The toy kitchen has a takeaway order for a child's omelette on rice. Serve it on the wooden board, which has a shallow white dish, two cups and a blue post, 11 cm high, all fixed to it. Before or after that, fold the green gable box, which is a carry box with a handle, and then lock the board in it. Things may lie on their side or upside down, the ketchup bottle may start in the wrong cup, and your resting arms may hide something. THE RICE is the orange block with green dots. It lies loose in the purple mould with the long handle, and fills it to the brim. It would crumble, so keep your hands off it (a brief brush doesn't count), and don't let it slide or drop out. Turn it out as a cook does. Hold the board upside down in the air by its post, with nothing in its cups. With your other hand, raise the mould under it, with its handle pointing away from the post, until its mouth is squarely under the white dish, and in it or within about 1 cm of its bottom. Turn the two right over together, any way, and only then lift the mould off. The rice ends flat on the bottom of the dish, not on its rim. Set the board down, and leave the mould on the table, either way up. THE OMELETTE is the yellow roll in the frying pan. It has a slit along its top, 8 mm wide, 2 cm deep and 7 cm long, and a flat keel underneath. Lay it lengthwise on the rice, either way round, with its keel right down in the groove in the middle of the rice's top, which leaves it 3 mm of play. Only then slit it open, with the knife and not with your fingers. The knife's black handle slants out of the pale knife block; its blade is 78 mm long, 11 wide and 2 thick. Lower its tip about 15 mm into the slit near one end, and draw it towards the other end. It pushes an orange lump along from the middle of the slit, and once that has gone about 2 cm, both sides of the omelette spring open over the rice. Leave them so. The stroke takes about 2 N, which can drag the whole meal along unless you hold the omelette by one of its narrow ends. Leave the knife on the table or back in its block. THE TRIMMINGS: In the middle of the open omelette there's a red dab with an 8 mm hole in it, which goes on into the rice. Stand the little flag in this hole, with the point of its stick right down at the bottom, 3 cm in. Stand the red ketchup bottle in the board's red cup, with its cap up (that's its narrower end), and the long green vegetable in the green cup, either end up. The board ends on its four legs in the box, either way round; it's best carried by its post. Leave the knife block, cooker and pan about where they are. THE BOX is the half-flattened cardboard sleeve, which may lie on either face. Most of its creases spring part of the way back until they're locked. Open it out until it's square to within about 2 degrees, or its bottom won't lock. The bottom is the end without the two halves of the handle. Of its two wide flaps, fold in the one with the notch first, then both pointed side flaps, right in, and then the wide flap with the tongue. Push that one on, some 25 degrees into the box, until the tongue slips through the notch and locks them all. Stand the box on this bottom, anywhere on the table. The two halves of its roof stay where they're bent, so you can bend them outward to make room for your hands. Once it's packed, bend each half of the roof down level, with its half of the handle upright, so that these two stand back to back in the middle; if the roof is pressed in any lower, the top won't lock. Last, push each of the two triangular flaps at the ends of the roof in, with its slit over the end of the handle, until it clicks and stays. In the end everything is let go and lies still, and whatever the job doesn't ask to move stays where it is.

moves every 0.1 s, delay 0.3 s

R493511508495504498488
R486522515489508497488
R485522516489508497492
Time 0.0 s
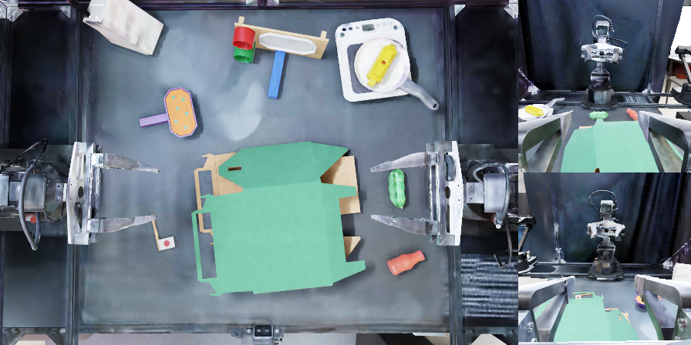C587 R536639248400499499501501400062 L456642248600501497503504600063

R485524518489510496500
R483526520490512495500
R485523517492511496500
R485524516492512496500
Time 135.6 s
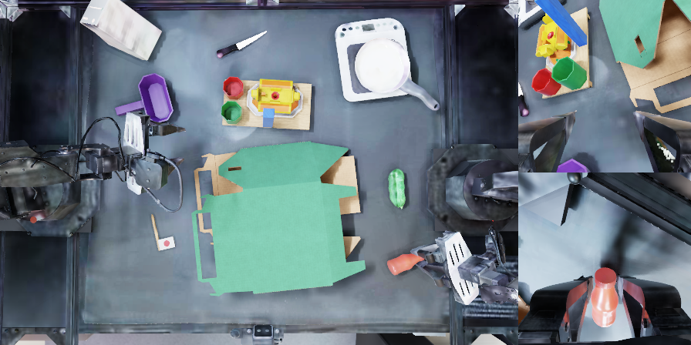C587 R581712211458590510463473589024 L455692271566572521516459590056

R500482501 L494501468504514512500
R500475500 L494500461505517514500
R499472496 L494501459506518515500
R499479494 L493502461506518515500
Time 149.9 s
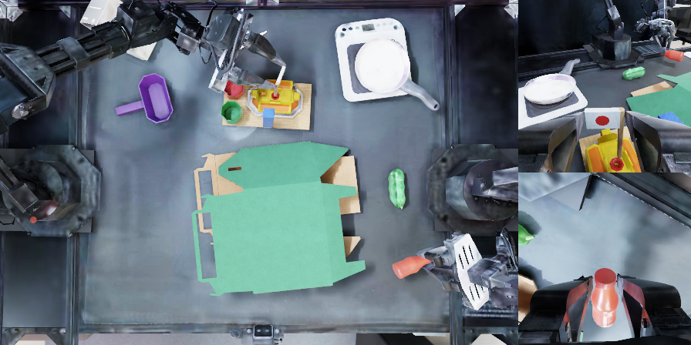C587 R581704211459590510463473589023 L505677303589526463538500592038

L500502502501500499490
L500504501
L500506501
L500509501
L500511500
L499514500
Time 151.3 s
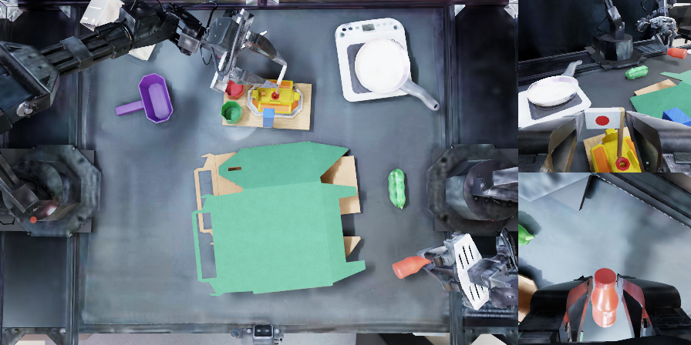C587 R581704211459590510463473589023 L506679304590525464538495592038

L498520498497500503490
L498523499498500503490
L497525499498500504490
L498526498498500504490
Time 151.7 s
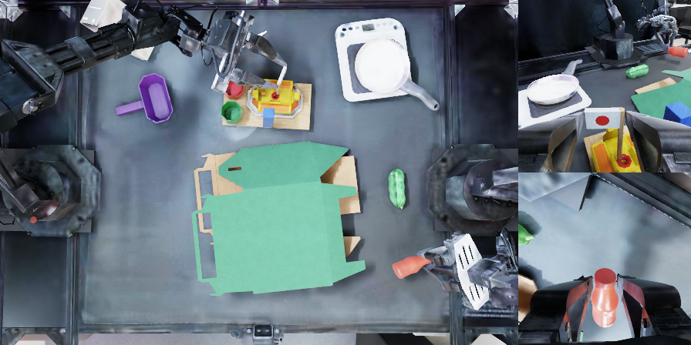C587 R581704211459590510463473589023 L506681304590524464538495592038

L497526498498500504490
L497527498499500504490
L497528498499500505490
L497528498499500505490
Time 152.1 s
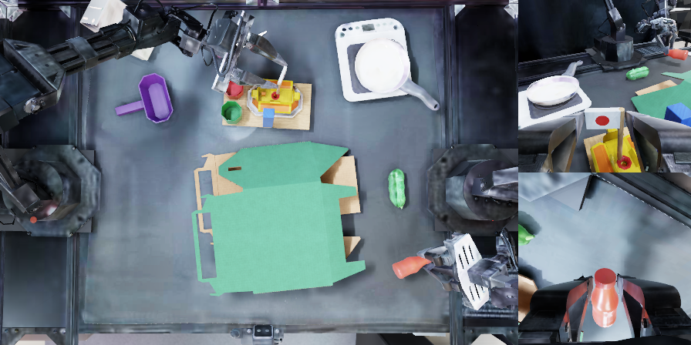C587 R581704211459590510463473589023 L507681304591522464538496593038

L496528497499501505514
L496529497499501506513
L496527497499501506509
L497517498498500503500
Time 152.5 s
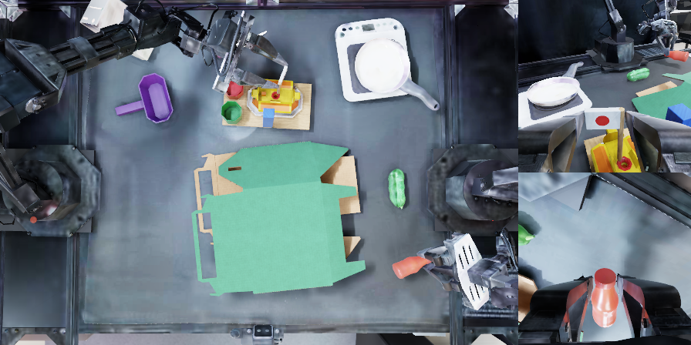C587 R581704211459590510463473589023 L507681305591522464538495592041

L498511498
L499506499
hold
hold
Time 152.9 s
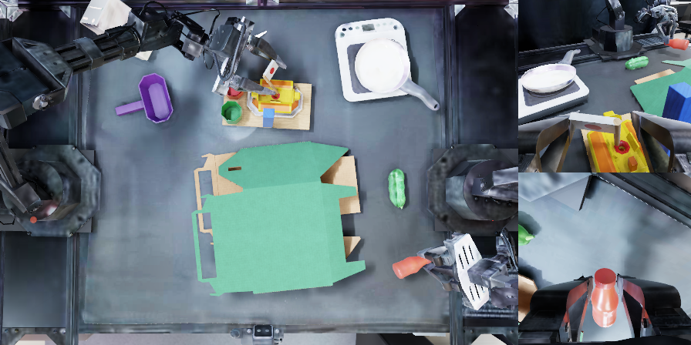C587 R581704211459590510463473589023 L506688304590526464538497592050

hold
hold
hold
hold
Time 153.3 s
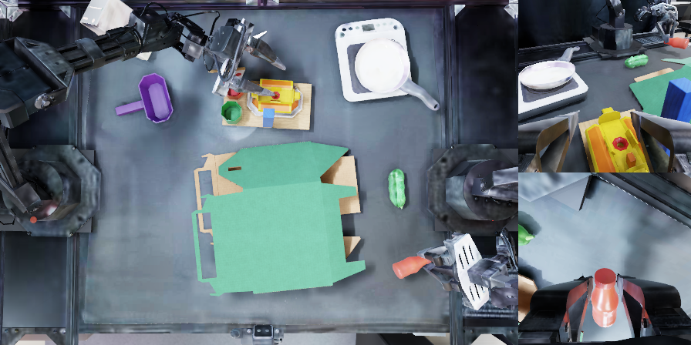C587 R581704211459590510463473589023 L506688304590526464538498592050

hold
L494486500
L488472500
L485466503504493501500
L486467506508487502500
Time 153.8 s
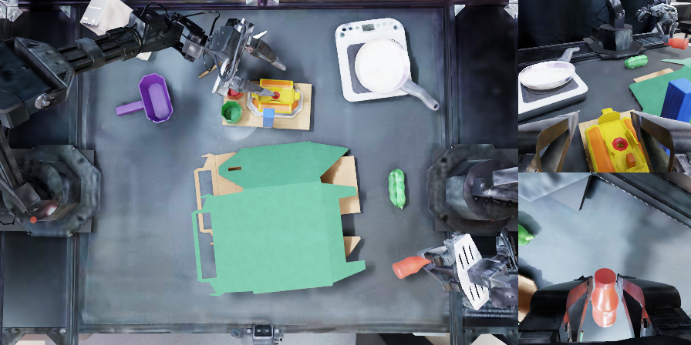C587 R581704211459590510463473589023 L505688304589526463538499592050

L489477508510482503506
L492484508511481504506
L493489506511481505500
L494490505510481506500
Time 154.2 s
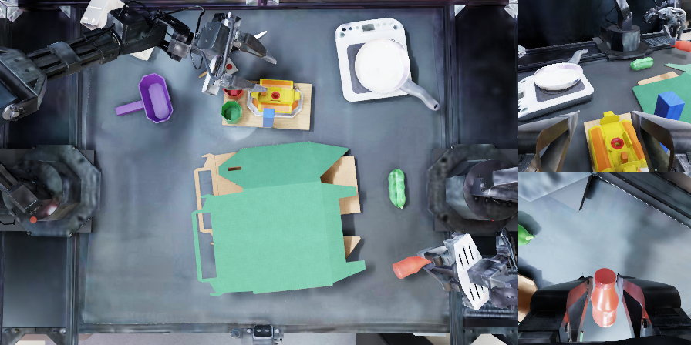C587 R581704211459590510463473589023 L500680306592530477526494596052

L494492505510481507500
L494493506510482508500
L493494507509482510500
L493495507508482510500
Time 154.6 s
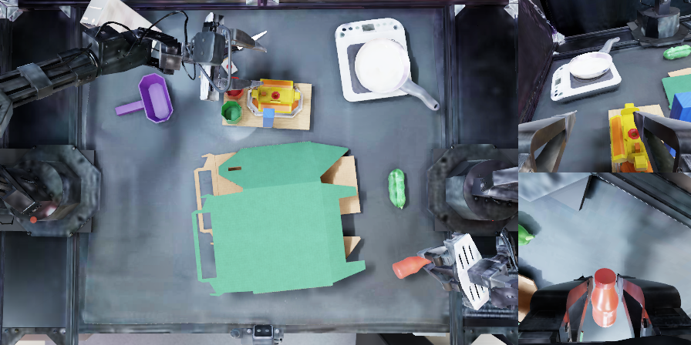C587 R581704211459590510463473589023 L497679309592538500507484599055

L492496507508483511500
L492497507507483512500
L492498508505483513500
L493496508504483514500
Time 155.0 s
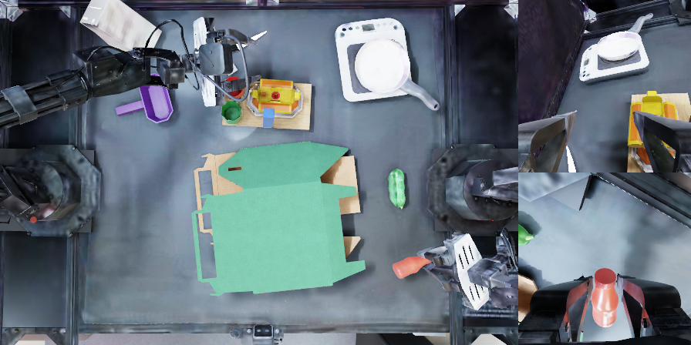C587 R581704211459590510463473589023 L495679313584548524488473596055

L494493509503484514500
L495492509501485514500
L495494509498484514500
L496497508497485514500
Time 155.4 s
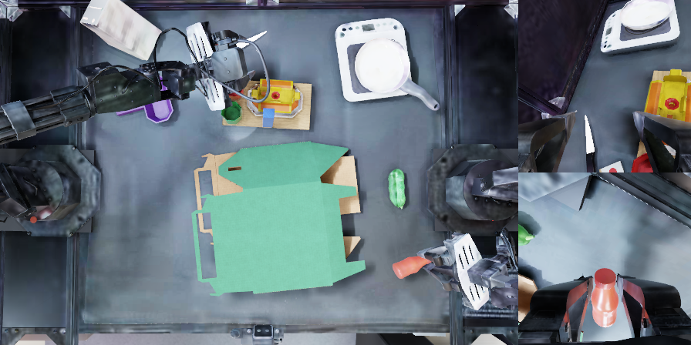C587 R581704211459590510463473589023 L490681316564562545473463589055

L496500507495486515500
L496501507494486515500
L496500508493486515500
L496500507492487515500
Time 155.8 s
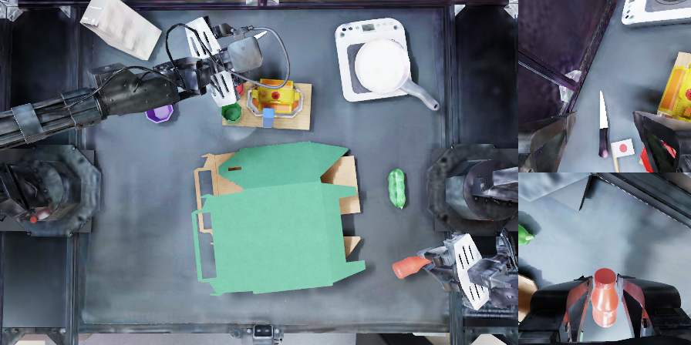C587 R581704211459590510463473589023 L487681319543574552464461585055

L496501507490488514500
L496500508489488513500
L496500508487489512500
L494501511486488512500
